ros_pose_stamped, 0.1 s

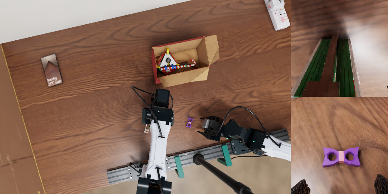R 139 -34 58, 37 68 -64, 88 -47 0, 61. L 223 164 100, 0 0 -100, -28 -96 0, 88. Camera 209 220 1043, 12 -3 -99, -23 -97 0
right_pose: {position: {x: 0.1392, y: -0.0340, z: 0.0578}, orientation: {x: -0.776, y: -0.465, z: -0.367, w: 0.218}}
right_gripper: {position: 0.0609}
left_pose: {position: {x: 0.2226, y: 0.1641, z: 0.0997}, orientation: {x: 0.990, y: -0.142, z: -0.002, w: 0.000}}
left_gripper: {position: 0.0878}

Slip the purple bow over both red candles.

right_pose: {position: {x: 0.1379, y: -0.0357, z: 0.0556}, orientation: {x: -0.777, y: -0.466, z: -0.365, w: 0.217}}
right_gripper: {position: 0.0614}
left_pose: {position: {x: 0.2235, y: 0.1659, z: 0.0892}, orientation: {x: 0.989, y: -0.148, z: -0.006, w: 0.000}}
left_gripper: {position: 0.0882}
